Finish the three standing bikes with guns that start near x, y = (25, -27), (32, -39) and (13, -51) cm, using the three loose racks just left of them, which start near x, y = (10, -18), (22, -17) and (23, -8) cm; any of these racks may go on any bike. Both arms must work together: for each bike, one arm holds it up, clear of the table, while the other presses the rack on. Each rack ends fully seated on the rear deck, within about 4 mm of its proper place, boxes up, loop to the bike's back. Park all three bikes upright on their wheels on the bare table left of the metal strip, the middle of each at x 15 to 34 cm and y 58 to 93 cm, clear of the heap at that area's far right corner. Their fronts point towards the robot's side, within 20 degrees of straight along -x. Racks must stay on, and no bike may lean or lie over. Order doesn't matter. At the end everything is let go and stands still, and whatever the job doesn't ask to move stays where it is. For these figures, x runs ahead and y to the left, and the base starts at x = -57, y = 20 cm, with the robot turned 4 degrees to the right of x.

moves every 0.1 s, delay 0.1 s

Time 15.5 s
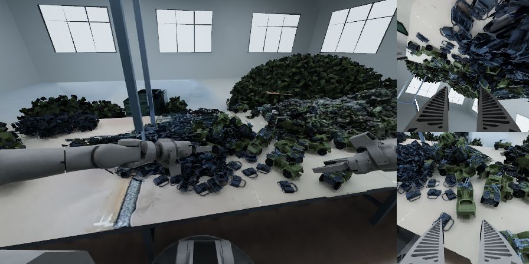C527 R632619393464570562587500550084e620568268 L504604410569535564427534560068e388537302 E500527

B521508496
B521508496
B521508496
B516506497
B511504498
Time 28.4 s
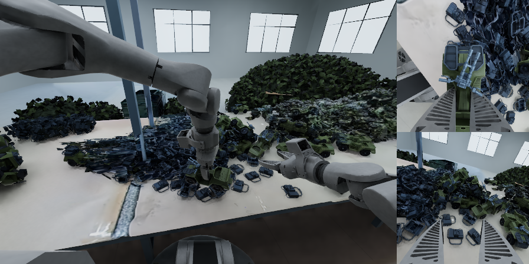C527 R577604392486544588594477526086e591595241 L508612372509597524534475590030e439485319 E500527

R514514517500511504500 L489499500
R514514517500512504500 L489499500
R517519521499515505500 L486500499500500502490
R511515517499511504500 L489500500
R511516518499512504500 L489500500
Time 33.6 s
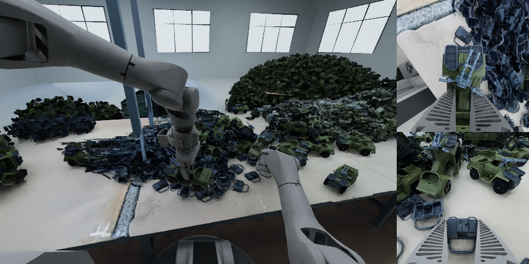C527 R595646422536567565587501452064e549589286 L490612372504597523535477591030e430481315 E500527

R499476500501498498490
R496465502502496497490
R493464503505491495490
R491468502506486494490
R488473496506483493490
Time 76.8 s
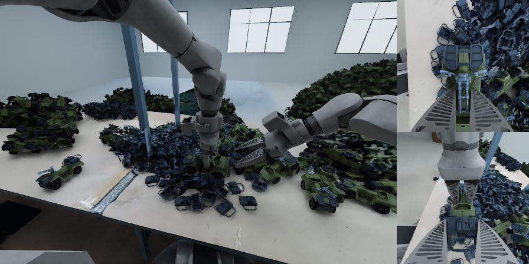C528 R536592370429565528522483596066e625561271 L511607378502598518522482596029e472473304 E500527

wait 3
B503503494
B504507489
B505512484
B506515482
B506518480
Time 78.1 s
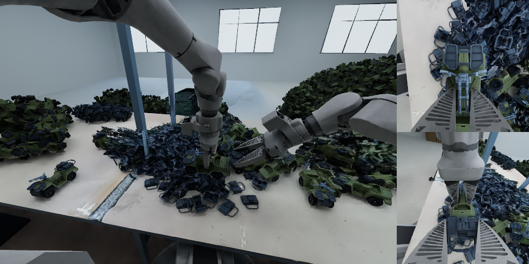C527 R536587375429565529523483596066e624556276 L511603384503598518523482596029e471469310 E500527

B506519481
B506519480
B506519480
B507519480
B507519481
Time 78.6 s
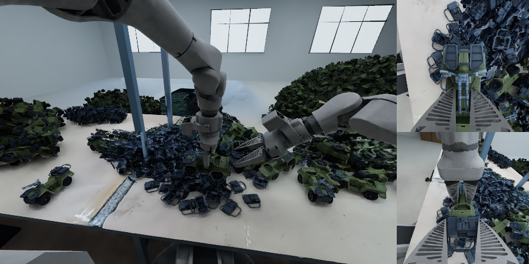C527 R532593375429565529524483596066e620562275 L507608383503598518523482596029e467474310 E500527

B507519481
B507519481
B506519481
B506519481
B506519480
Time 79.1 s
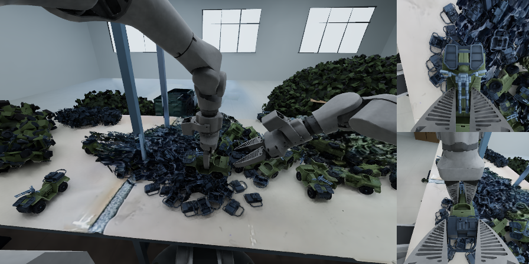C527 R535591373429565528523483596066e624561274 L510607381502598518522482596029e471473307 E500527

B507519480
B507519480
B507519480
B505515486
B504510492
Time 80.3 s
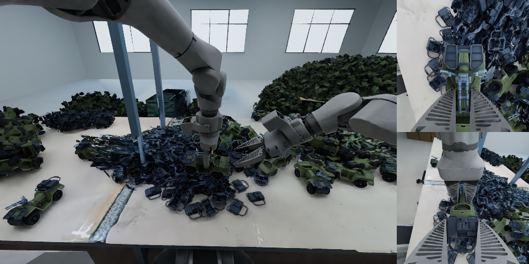C527 R537590376429565528523483596066e625559277 L512605384503598518523482596029e473471310 E500527

R485499504501500499490
R479499505502501499490
R476497506503501499490
R478499505
R484498504
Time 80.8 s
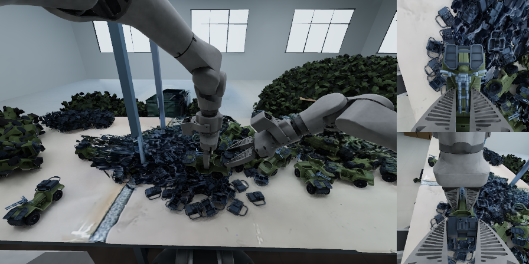C527 R528591378431566531524481595066e622562281 L512605384503598518523482596029e473471310 E500527

R489500504
R492503503501500499490
R495502502
R498503501
R500506502
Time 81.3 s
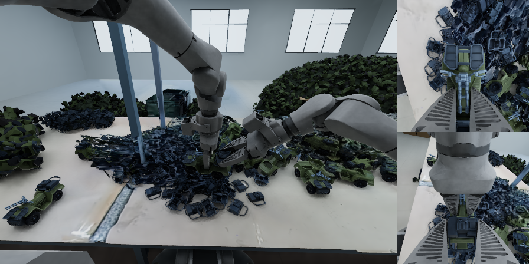C527 R525591379432566531524479595066e620563284 L512605384503598518523482596029e473471310 E500527

R500506501
R500506501
R500507501
R501507501
R502507501500498500490
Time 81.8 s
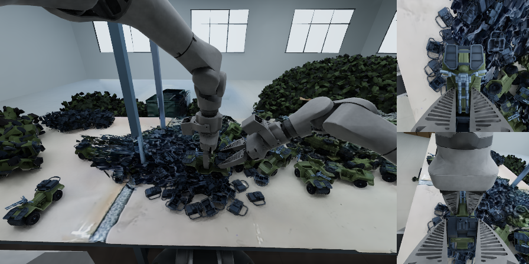C527 R524594379431566531524479595066e620564283 L512605384502598518523482596029e473471310 E500527

R502505500500494500490
R502504500499495499490
L502499500
hold
hold
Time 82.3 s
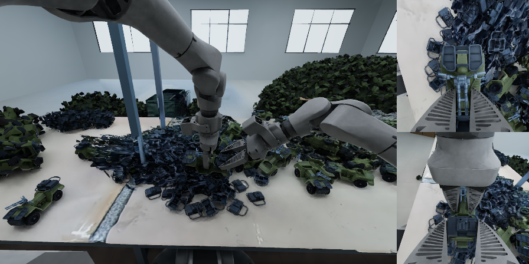C527 R525595379430566528519480596066e619564284 L512605384502598518523482596029e473471310 E500527

hold
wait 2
R499500499500500501522
R499500499500500501522
R499501499500500500521
R499499500500500500505
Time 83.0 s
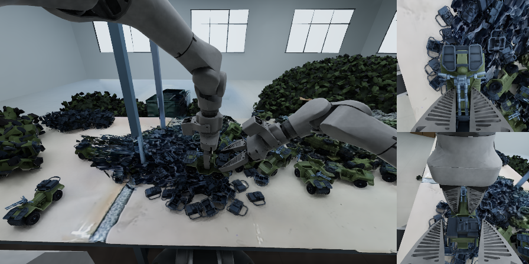C527 R525596379430566527519480596085e619564284 L512605384503598518523482596029e473471310 E500527

hold
hold
hold
R501499499
R503498499
R513489496 L491498499499498500490
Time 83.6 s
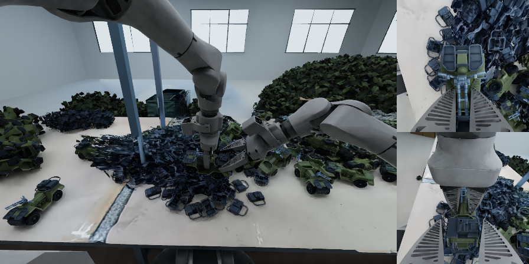C527 R525595379430566528519480596085e620563283 L512605384503598518523482596029e472471310 E500527

R523482493500501501500 L483496499498495499490
R527485495499502502500 L471494499496492499490
R527493497497503503500 L464492498495490499490
R527495500497503503500 L463491498496489498490
R526498503497504503500 L464491498497489498490
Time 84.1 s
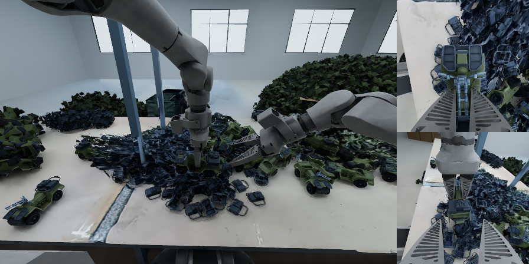C527 R537587378428563529523483596085e625559279 L499602383502599513510487599029e466469311 E500527

R525500505497505504500 L463492498496489499490
R525502506497506505500 L462492498496489499490
R517503503498504503500 L475495500498493499490
R517505503498504503500 L475495500498493500490
R521502505498505504500 L468496497496490500490
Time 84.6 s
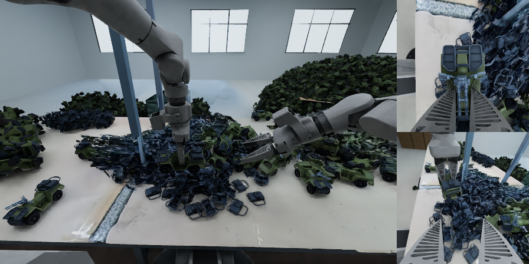C527 R546586381426559533532488594085e627558274 L484599382502600507495493600029e457466310 E500527

R525504506497506504500 L462494499497488500490
R517504503498504503500 L475495500498492499490
R517504503498504503500e499506494 L475496500498492499490
R520504503497506503500e498507493 L468496500498490500490
R524507504497507504500 L462496500497489500490
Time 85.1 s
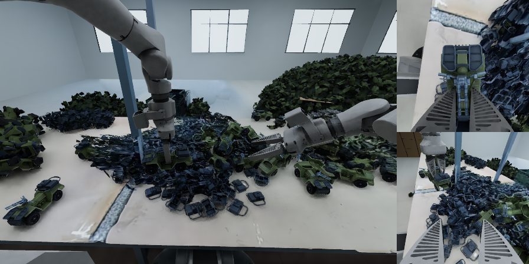C527 R556586384426556538541493591085e627559271 L468597382501600503478497598029e452466310 E500527

R517508502497505502500 L475497500498493500490
R515507501497504503500 L474498500499492500490
R520504503498506503500 L467498499498490501490
R524506503498507503500 L461497499498488501490
R515507501498505502500 L476498500499492500490
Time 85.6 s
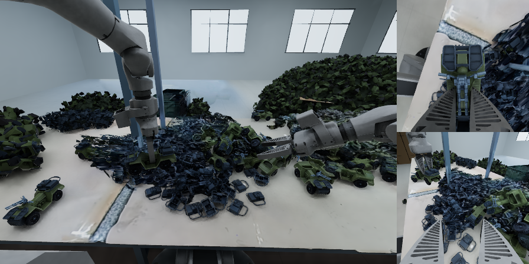C527 R566588385427554543550499586085e627561267 L453596382500600499463500593029e446466311 E500527

R515508501498505503500 L475499499499492500490e483504501
R520507502498507503500 L468500498498490501490e481506502
R523510502497508503500 L462502497497488501490
R515509500497505502500 L475503497498492500490
R516509500497505502500 L473504498499492501490
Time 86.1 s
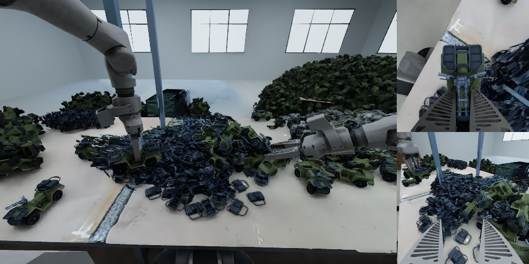C527 R574591386430552548559504581085e627562263 L439595381499600497449502586029e439468311 E500527

R520507501498507502500 L467504497499490501490
R523511501497508502500 L461505496498488501490e480509502
R515510499497505502500 L475504497499492500490e482508502
R516509499498505501500 L475506496499491500490
R520509500499507501500 L468506497499490501490
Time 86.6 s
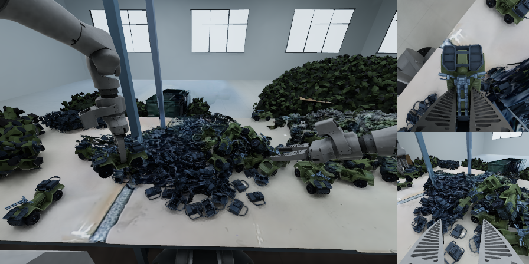C527 R583593388433551554566507575085e627564260 L425596381498600496436502577029e433471312 E500527

R523513499498509502500 L461508495499488502490
R515511497497506501500 L475506496499492501490e484509501
R514511497497505501500 L475507496500492501490e482510500
R518509498498506501500 L468510494500489500490
R522512498498508501500 L460511493500487501490
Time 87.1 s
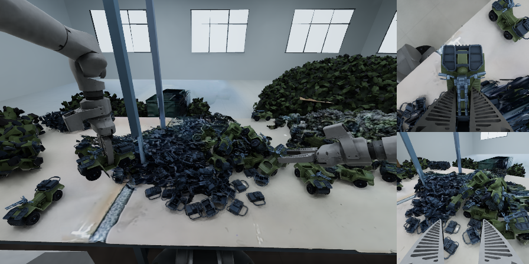C527 R592597388439551560574510566085e626566256 L410598379497600495424501565029e427475312 E500527

R515511497498506501500e495509493 L474508495499491500490
R514511496498506500505e495509492 L475509495500492500490
R519511497499507500505 L469512494500490501490e482512499
R522514496498508500500 L462514492500487501490
R515512496498505500500 L474512492500491500490
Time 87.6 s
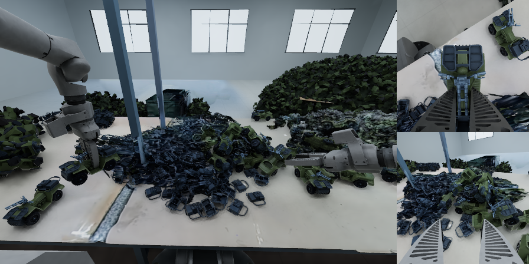C527 R601601387446552567582513556089e624570251 L395602378497600495414500551029e421480312 E500527

R515511496499505499500 L474512492501491500490
R520512496499507499500 L470514492502489500490
R522515494498509499500 L464517490501487500490
R515512495498506499500 L475513491500491500490
R515512494499505499500 L476514490501491500490
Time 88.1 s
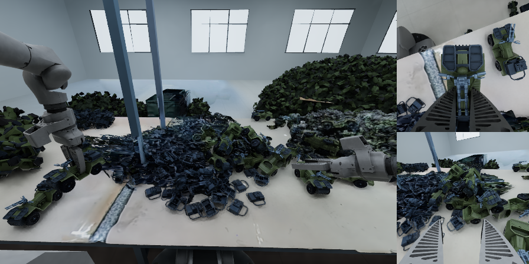C527 R609606385454553571587513547089e622572247 L382607375498600497407499536029e414485311 E500527

R520512495499507498500 L472517490502489500490
R522515493499508498500 L467520488503487499490
R514511494499505499500 L479514491502492499490e484511494
R516512493499506499500 L480517490502492499490
R523512493499509498500 L475522489503490498490
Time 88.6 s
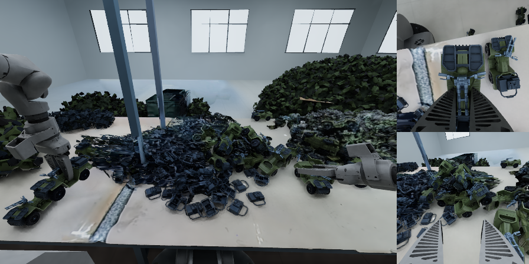C527 R617610383463554575592512537089e620575242 L370613372499600502402498520029e407491309 E500527

R522515491499509497500 L473524487502489498490
R524517488499509497500 L482529492502493499490
R529518486499511497500 L488536494502495499490
R520514489499508498500 L493527494
R518513488499507497500 L496526495
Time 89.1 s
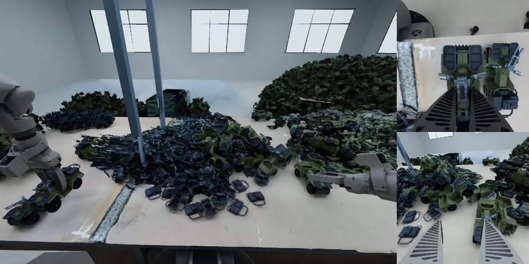C527 R629616379478556580597509521089e615579236 L362626368501600505400500508029e402498308 E500527

R523513488500508496500 L499528499
R520513488500508497500e487510489 L499527497
R516510490500506498500e487509491 L499520498
R514508491500506498500 L499515499
R514507492500505498500 L499513499
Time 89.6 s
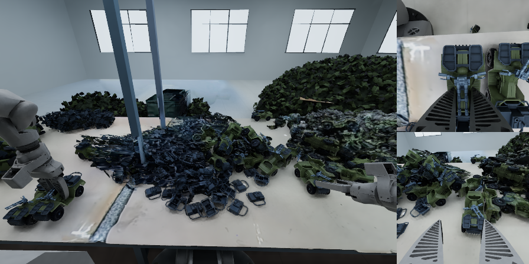C527 R637621375490556582599504509089e611582231 L362635368501600506400501508029e402504310 E500527

R511506493500504498500 L500511500
R511504494500503498500 L500509500
R508502496501502498500 L499507500
R508502496501502498500 L499506500
R508502496500503498500 L501505500
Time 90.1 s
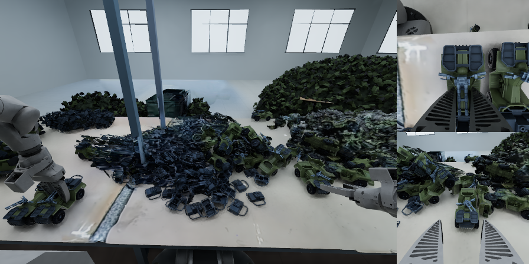C527 R641623372495556582600502505089e608584228 L361639368501600506400500508029e403507311 E500527

R508502496500503498500 L501505500
R507503496 L500505500
R506502497 L500504500
R505500499 L501503500
R503500499 L501502500
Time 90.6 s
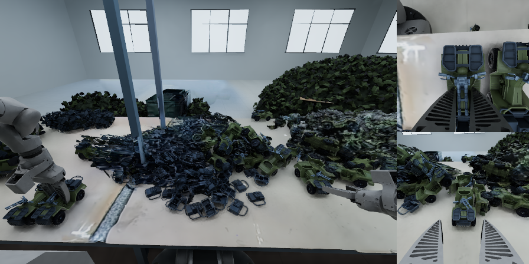C527 R642624371497556583600501502089e607584227 L361640368501600505400500508029e403507311 E500527

R503499499 L501502500
R503499499 L501502500
R503499499 L501502500
hold
hold
hold
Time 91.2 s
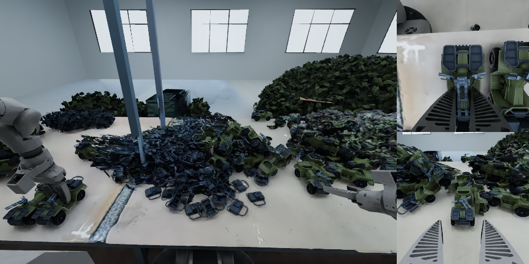C527 R643624371498556583600501502089e607584228 L362640368501600506400500508029e403508311 E500527

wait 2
R500504504 L500500500500500500532
R500507507500501500500 L500500500500500500532
R499514516500502500500 L500500500500500500529
R500518523501503499500 L500499500500500500506
R501517524 L500488499
R501514523 L499476499
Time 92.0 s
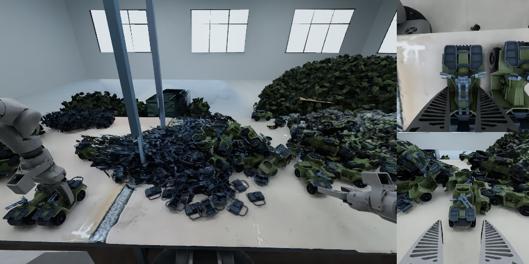C527 R643632377501556583600500499089e605587232 L362639368501600506400501508059e403506310 E500527

R502509518 L498466499
R502504514 L501461500
R501503511 L502461501
R501502508 L510465506502502500500
R501501507 L519469511503504500500
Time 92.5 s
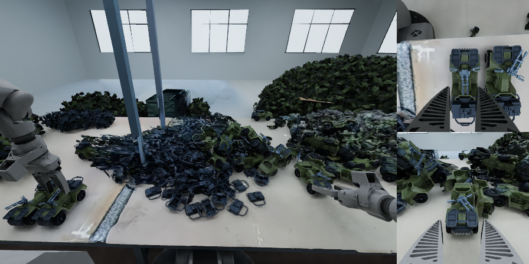C527 R643635383501556583600500499089e605588238 L364623368501600506400501509059e401496306 E500527

R500501505 L516476510503503500500
R500501503500501500460 L520483511504503499500
R500500502500501500460 L528488514504503499500
R499501501500500500460 L533488516505504499500
R498501501500500500460 L532489514505504498500
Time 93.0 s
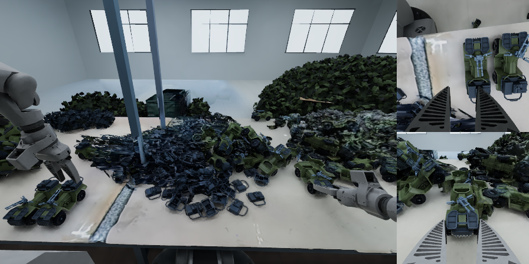C527 R644636384502556583600500498072e605588239 L376616375502599513401500516059e399489300 E500527

R498501501500500500460 L533489513505503498500
L533489513504503498500
R499500499 L533489512504503498500
R499498498 L533489511505502498500
R500497497 L533489511505502497500
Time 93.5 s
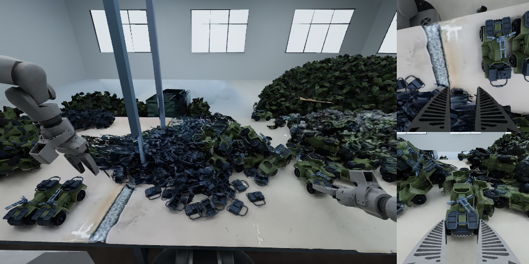C527 R643635385501556583600500498072e604588238 L394611381507598521402503521059e397486296 E500527

R500490491 L533488511505502497500e500493494
R497483485 L534488511505502497500e500493495
R494481482 L534487512505502497500
R493479479 L534487511505501497505
R492475476 L533489509505500497505
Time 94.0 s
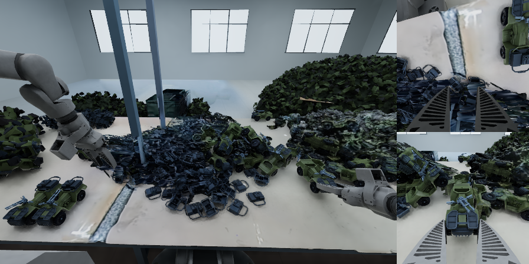C527 R642627378502555583600499498072e604587233 L411606386513595528403507524060e396485293 E500527

R490474475501499501490 L533489508505500497500
R492485483 L521492505504501498500
R485489484502498500490 L522491505504500497500
R479484481505497500490 L529489507504499496500
R475480479507496500490 L535488508505499496500
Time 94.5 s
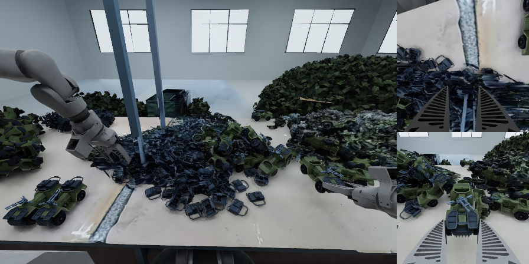C527 R636617369500552585600499500072e602586222 L425602389519592535403511523062e394484290 E500527

R471485482507496499490 L534489507505499496500
R467490486507496498490 L535489505504499496500
R464492488507496498490e472500473 L534488505504498496500
R477494491504498499490e481500484 L522492504503499497500
R476495494504498499490 L522492503503499497500
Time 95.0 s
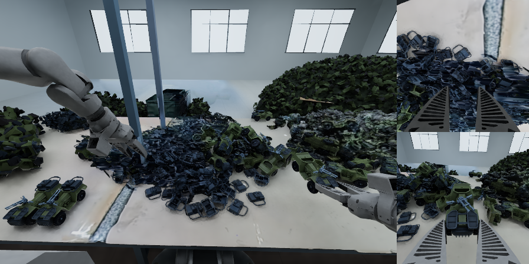C527 R622612363496543590600496506072e591585209 L441598391524588541404516522062e393484289 E500527

R469495495505497497490 L528491503504497496500
R464495494506496497490 L534490503504497495500
R477496495504498498490 L523492503503498496500
R477497496503498498490 L523494502502497497500
R469496498504497497490 L529494501502496496500
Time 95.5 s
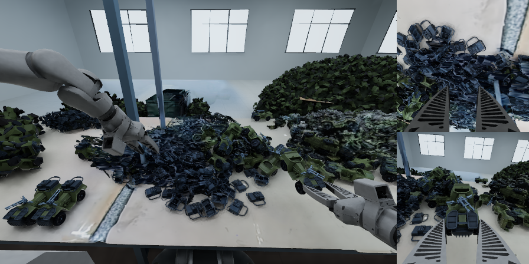C527 R609611361494537593599491510072e584583202 L453594392527584546404521518062e393485288 E500527

R463496497505497497490 L534493500503496495500
R477497498504498498490 L522497500502498497500
R477497498503498498490 L522497499501497497500
R469498499504497497490 L527497499501495496500
R463497499504496497490 L532496498502495495500
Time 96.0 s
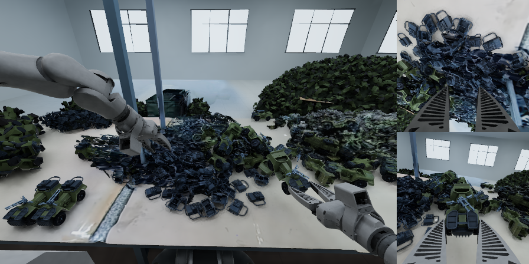C527 R592610360490531595598485515072e579581197 L468591393530580552405528511062e394485290 E500527

R477497499503498498490 L521499498501497497500
R477498500503498498490e490498495 L520500498500497497500
R469499500504497497490 L524499498500496496500
R464498500504497497490 L528499496500495496500
R478498500503498498490 L518500497500497498500
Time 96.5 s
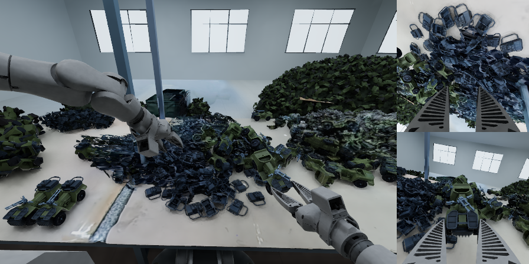C527 R576611360487527595596480519072e575580194 L480589392531577555406535504062e396485294 E500527

R478499501503498498490 L517502496499497498500
R469501502503497497490 L521502496499495497500
R464501502503496496490 L526502494499494496500e509504514
R477499502503497497490 L518503495499496498500e506504510
R477499503503497498490 L516506493497496498500
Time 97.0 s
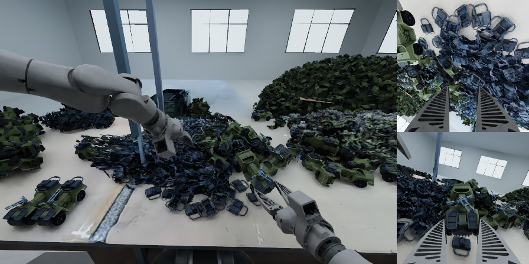C527 R562612361483523596594474523072e573580194 L489589391530576557408539496062e400485299 E500527

R469501504503497497490 L520505492497495497500
R464501504503496497490 L524505492497494497500
R478499503502497498490 L517505493498496499500
R478500504502497498490 L517506491497496499500
R470502505502496497490 L520506487496495498500
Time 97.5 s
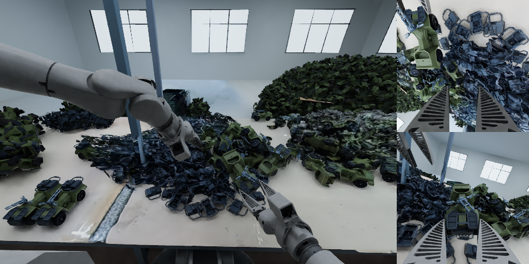C527 R548613362479521595591470527072e572581196 L498590387528578556411543485062e406485305 E500527

R465503506502496496490 L523508485495494499500
R478502505502498497490 L516507489496496500500
R482503505501498498490 L514507488496497500500
R479503504501497498490 L512506485496496500500
R480503504501497498490 L512506485496496501500
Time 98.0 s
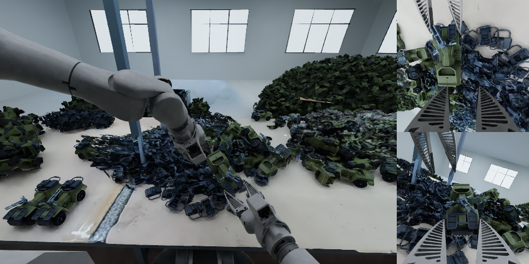C527 R534614363474520595588465531072e571584199 L506593381525581552413543474062e414484311 E500527

R485503504501498498490 L510506487496497501500
R488503504 L509505490497497501500
R491502503500499499490 L506504492498498500500
R493501502500499499490 L505503493498499500500e505504505
R493501502 L504502493498499501500
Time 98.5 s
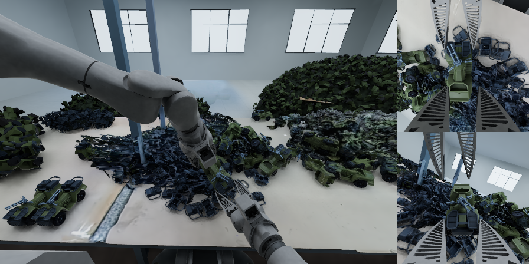C527 R528615365472520594587463533072e570586201 L510594376522584549415541468062e419484314 E500527

R494502502500499499490 L503503494
R495502502 L503502495499499501500
R494502501500499499490 L503502494498499501500
R495502501 L503502494
R498501501 L502501498
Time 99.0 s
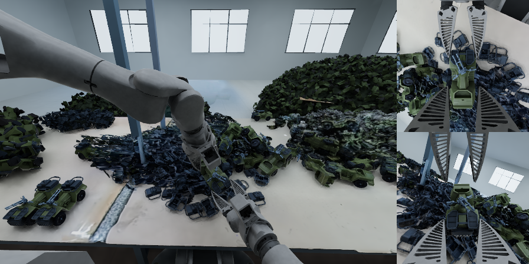C527 R524616365471520594586462535072e570587202 L511595374520586547415539465062e421484315 E500527

hold
hold
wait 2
L501505503499499500500
L502510506
L504520513
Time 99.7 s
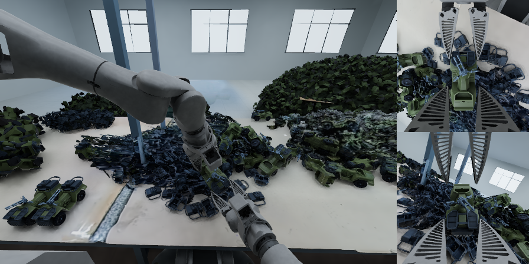C527 R524616365471520594586462535072e570587203 L512597374519586547415538464062e423486317 E500527

L506529517499500499500
L506531516
L506529514
L506525512
L506523510
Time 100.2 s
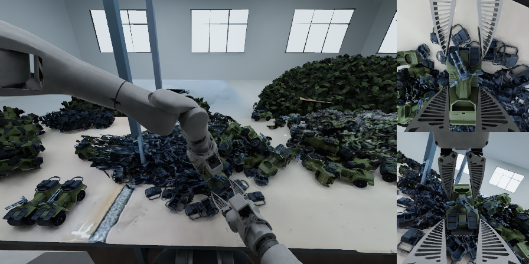C527 R524616365471520594586462535072e570587203 L514610382520587546415539463062e427492322 E500527

L504517507
L503513504
L502506503500500500460
L501503501500500500460
L500501501500501500460
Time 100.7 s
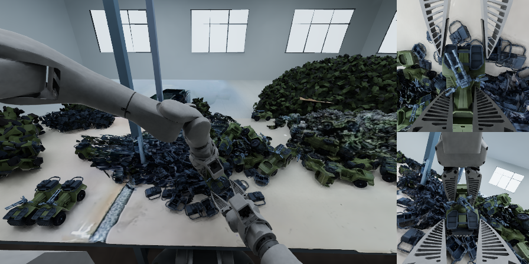C527 R524616365471520594585462535072e570587203 L515615384520587546415539463029e430496324 E500527

L500500500500501500472
L500500500500500500472
L500500500500500500472
hold
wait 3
R500500500501500500524
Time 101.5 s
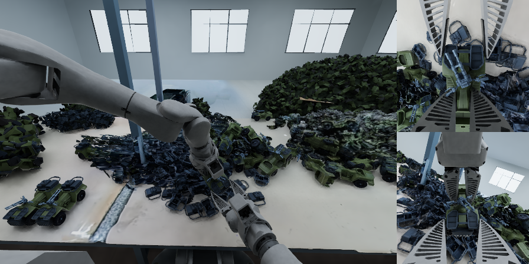C527 R524616365471520594585461535072e570587203 L515615384520587546415539463029e430496324 E500527

R500500500501500500524
R499500500500500500523
R499499500500499500505
hold
hold
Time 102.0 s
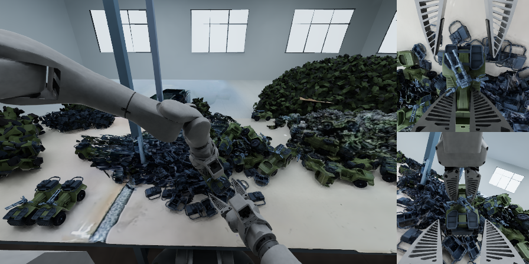C527 R525617365471520594585461535094e570587202 L515615384520587546415539463029e430496324 E500527

hold
R500499497
R501498493
R507497480499501500500 L500499501501501500490
R512496469498502500500 L501497501502502500490
